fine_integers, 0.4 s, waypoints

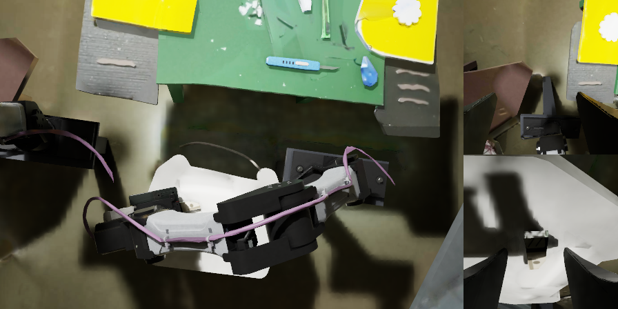R -128 26 444, 0 1 -100, 95 32 0, 61. L 276 361 833, 50 3 -86, 4 -100 -1, 87. Camera -1 2 1374, 2 -9 -100, 13 -99 9
-12755,2603,44390,-18326,-25435,-131,6052,27556,36086,83307,-30112,-492,-8110,8700

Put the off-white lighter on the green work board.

-12345,1398,43344,-18454,-25629,108,6108,27567,36081,83327,-30109,-494,-8127,8700
